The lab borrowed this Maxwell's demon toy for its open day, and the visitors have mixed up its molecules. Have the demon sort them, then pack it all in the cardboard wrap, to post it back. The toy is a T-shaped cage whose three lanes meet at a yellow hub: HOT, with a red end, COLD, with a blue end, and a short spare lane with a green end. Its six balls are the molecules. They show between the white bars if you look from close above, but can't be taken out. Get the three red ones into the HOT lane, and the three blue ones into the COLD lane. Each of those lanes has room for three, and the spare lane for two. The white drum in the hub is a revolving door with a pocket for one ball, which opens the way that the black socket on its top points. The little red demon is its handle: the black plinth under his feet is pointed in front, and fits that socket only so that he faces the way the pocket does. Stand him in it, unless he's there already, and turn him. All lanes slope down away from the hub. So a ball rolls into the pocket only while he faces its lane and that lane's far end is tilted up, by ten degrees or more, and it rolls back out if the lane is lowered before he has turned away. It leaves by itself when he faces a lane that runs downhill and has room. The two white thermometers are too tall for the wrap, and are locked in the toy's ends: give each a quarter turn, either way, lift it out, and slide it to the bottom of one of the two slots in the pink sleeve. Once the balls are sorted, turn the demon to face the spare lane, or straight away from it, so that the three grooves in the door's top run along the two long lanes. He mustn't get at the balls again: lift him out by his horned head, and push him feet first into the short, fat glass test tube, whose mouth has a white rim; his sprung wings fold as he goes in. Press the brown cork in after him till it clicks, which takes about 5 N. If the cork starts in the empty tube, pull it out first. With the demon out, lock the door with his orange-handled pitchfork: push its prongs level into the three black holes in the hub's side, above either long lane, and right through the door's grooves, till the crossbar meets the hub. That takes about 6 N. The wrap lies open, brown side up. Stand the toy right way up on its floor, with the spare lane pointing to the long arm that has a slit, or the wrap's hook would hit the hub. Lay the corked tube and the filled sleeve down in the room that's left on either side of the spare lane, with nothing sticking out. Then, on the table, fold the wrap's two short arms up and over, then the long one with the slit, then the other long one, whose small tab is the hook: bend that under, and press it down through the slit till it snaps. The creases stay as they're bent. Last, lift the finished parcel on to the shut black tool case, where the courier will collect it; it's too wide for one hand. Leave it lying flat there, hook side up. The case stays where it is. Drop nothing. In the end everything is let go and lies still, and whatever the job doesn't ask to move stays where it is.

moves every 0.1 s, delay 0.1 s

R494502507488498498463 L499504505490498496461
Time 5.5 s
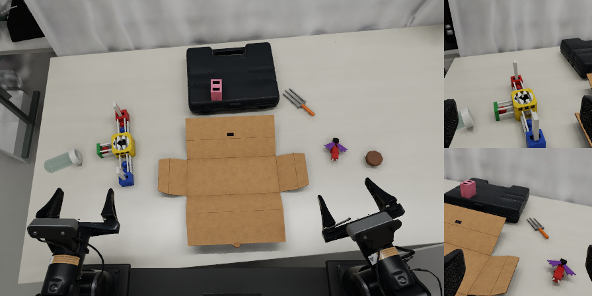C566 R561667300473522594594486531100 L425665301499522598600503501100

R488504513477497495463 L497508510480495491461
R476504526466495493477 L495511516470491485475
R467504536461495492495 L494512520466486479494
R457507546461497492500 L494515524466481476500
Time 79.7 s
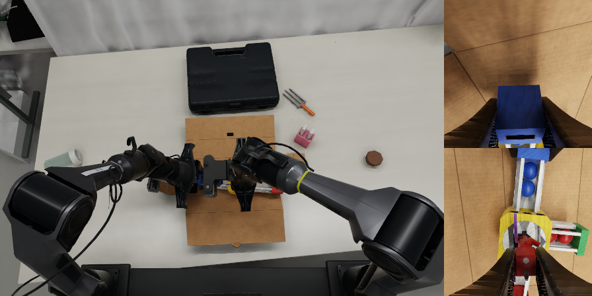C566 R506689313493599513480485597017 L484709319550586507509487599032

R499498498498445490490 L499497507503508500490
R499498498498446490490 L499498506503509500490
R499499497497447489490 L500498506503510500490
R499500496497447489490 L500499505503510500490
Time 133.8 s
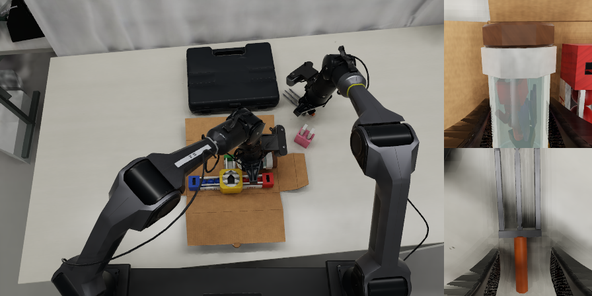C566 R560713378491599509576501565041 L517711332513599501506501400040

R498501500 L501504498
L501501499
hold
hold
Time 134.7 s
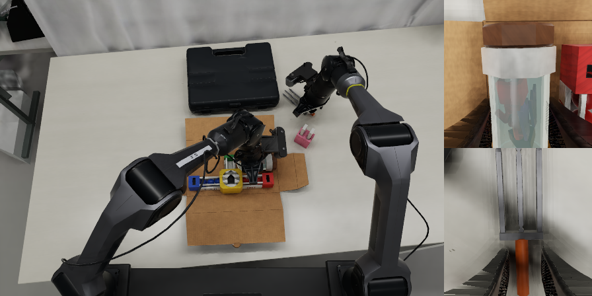C566 R560714378491599510576500565009 L518713331513599501506500400049

R500500500500500500492
R500500500500500500492
R500499500500500500492
L498488500
L497476500
R500487499 L493466499499496499500
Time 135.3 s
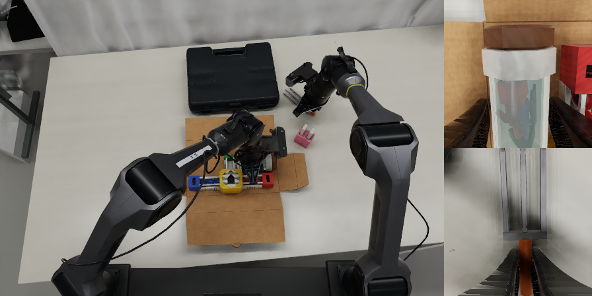C566 R560714378491599510576500565009 L518711331514599501506500400048

R500475499 L490461498498491498500
R497459492503496501492 L486468497495478497500
R494446486506492501492 L481477495491466496500
R489437475510486501492 L477486493487458496500
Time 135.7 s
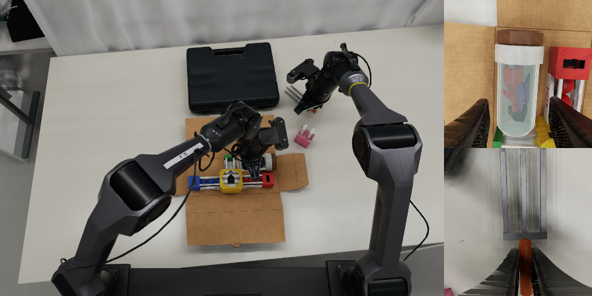C566 R560705376491599512575499567009 L516699330518598501522497403048

R484434467512482501492 L476489493486455495500
R478447455511477501492 L478491495487454495494
R473460447510474501492 L479491496487453495494
R470487439505472500492 L479494495486453495500
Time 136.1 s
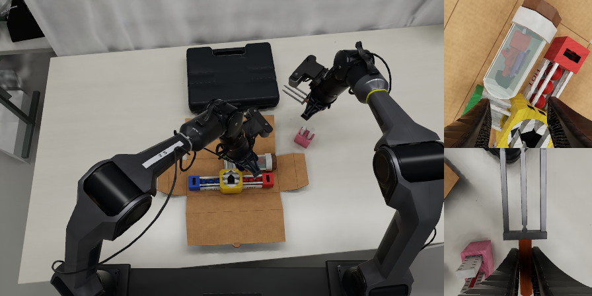C566 R555686362487597520557491582009 L509696327522597497565483426043

R469507436500472500492 L478496495486453496500
R469520435497472499492 L478498495485454496500
R469524435496473499492 L478499495485454497500
R470527438496472499492 L478499495485454497500
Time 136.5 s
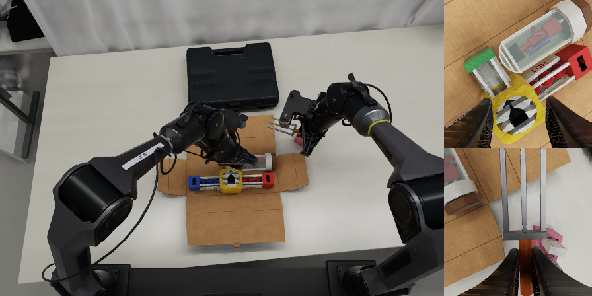C566 R545691339483598511529494596009 L503695324528596495591472470042

R472530441495472499492 L478500495485454497500
R476526454496477499492 L478500495484454497500
R480522466497482500492 L478501495484454497500
R483516483499490501492 L478501495484454497500
